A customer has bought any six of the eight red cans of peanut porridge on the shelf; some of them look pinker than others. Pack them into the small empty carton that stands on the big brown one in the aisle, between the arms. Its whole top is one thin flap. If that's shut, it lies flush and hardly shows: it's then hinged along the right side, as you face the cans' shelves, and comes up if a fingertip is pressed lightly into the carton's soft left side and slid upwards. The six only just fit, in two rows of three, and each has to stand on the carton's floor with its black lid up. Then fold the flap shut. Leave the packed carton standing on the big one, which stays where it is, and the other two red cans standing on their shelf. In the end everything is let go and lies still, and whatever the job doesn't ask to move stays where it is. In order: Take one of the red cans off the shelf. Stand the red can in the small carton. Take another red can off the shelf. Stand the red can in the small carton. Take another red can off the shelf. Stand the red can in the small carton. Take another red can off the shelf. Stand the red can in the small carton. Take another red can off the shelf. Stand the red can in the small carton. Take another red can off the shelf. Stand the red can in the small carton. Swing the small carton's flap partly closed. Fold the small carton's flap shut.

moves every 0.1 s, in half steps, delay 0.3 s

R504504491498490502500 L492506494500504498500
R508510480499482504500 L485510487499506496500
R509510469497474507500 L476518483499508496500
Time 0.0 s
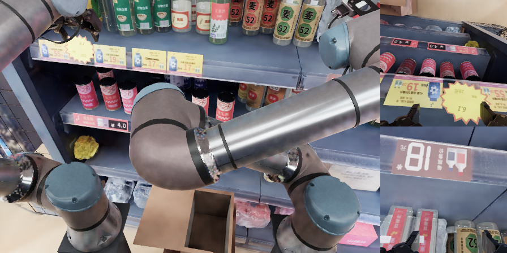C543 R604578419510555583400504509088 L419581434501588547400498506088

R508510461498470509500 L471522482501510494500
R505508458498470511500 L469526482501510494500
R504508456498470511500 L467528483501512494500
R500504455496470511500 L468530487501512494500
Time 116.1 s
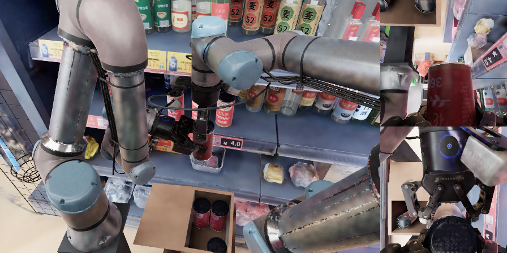C543 R510634390500600499517501598066 L514646389593534488513500599074

R538508487 L452492507
R534516480 L452492507
R527524475496500501490 L452492507
R518530469 L453494511
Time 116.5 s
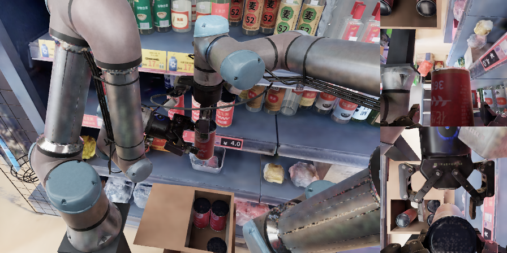C543 R511633390500600500517500598066 L510645389593534487514500599088

R511536467492500502490 L454496514500498500500
R503538467492500502490 L458498522500496500500
R498540466492500502490 L461500527500494500500
R496540466492500502490 L462500533500492500500
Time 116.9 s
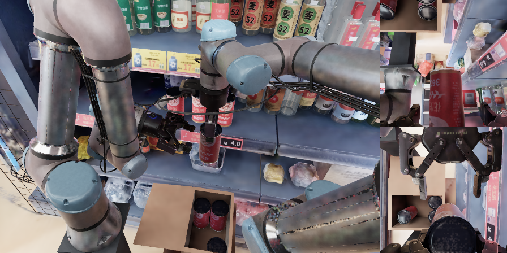C543 R515636387500600499517501598066 L504644390593534487514500599088

R495540466492500502490 L465502535500492500500
R494540464492500502490 L465502537500492500500
R494538464492500502490 L467502536500492500500
R492540465492500502490 L468502538500492500500
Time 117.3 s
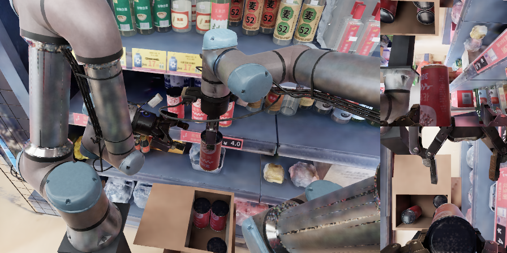C543 R516640384500600496517504598066 L499644393593534489512500599088

R492540465492500502490 L470504540500492500500
R492540465492500502490 L470504541500492500500
R492540465492500502490 L470504541500492500500
R492540465492500502490 L470504541500492500500
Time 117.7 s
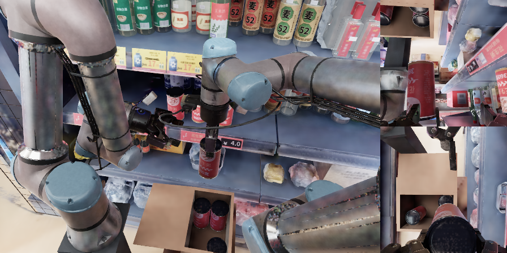C543 R515644380499600493517507598066 L495644398594534492509500600088

R490540465492500502490 L470504541500492500500
R490542465492500502490 L470504541500492500500
R490540465492500502490 L472504541500492500500
R492540465492500502490 L472504541500492500500
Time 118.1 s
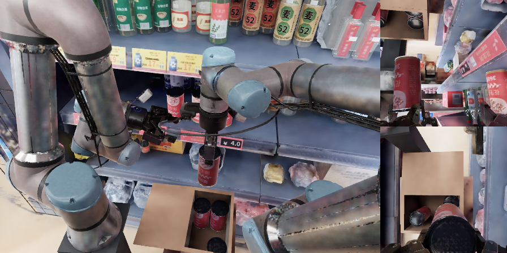C543 R514649376498599490517510598066 L491645402594534495506500600088

R492540465492500502490 L472504541500492500500
R492540465494500501490 L473504543500492500500
R492540465494500501490 L473504543500492500500
R490540465494500501490 L473504543500492500500
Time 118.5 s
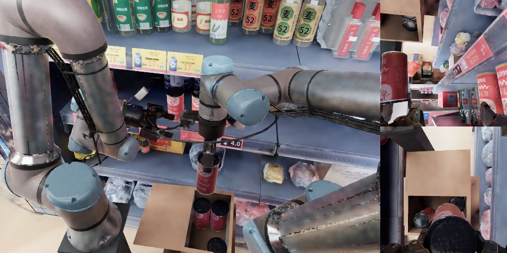C543 R513653373498599487517513598066 L488645407594534497503500600088

R490542465492500502490 L473504543500490500500
R490542465492500502490 L473506543500490500500
R492540465492500502490 L474506541500492500500
R493540467492500502490 L475506543498492500500
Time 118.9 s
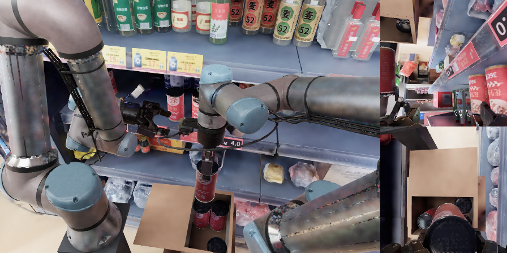C543 R512658369497599484517516597066 L484646412594534501499500600088

R493540467492500502490 L475506543498492502500
R493542467492500502490 L473506543498492502500
R493542467494500501490 L473504543500492502500
R493542467494500501490 L473502543500492500500
